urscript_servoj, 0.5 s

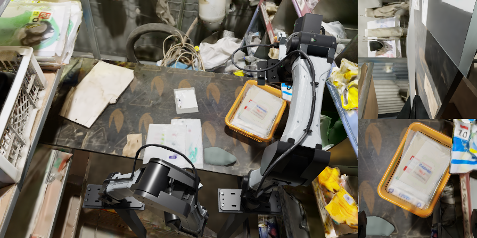R joints -13 78 99 -83 -5 -11, 281 -280 311, 47 -2 -88, -1 -100 2, 98. L joints -109 127 50 -85 -59 -75, 91 53 60, 97 19 -16, -15 -4 -99, 2. Camera -255 -11 883, 56 3 -83, 4 -100 -1
servoj([-0.2242, 1.3648, 1.7266, -1.4554, -0.0873, -0.1998]) # right
rq_move(0) # right
servoj([-1.9017, 2.2242, 0.8664, -1.4773, -1.0216, -1.3163]) # left
rq_move(250) # left

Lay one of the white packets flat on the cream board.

servoj([-1.5509, 1.5023, 0.7886, -1.3347, -1.2074, -0.4750]) # left
rq_move(255) # left
